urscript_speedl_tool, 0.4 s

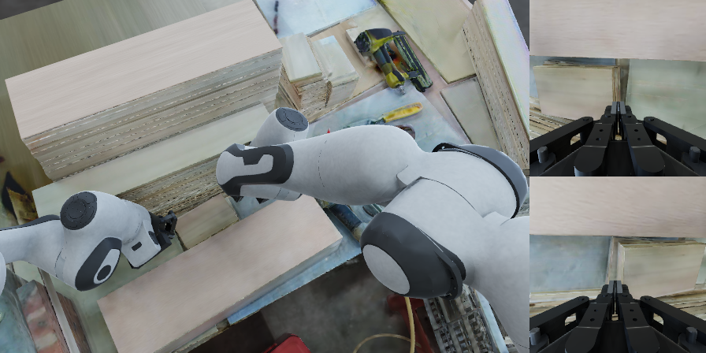R -65 1005 479, -36 93 -6, -76 -33 -55, 1. L -235 1003 374, 26 94 22, -80 34 -49, 1. Camera 1097, 0 88 47, 100 0 0

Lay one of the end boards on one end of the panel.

speedl(in_tool([-0.003, -0.007, 0.025, 0.00, 0.00, 0.00]), a=5) # right
rq_move(254) # right
speedl(in_tool([-0.003, 0.006, 0.023, 0.00, 0.00, 0.00]), a=5) # left
rq_move(255) # left
